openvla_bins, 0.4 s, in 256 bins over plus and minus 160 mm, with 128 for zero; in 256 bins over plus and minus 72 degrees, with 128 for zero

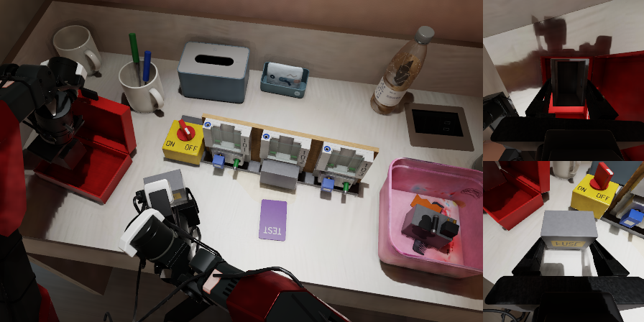R -148 75 720, -25 -50 83, 96 -26 13, 75. L -377 -28 741, -37 33 87, 39 -79 47, 53. Camera 692, 0 -51 -86

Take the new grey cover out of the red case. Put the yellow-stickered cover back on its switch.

130 128 119 128 128 128 86 128 128 127 128 128 128 32
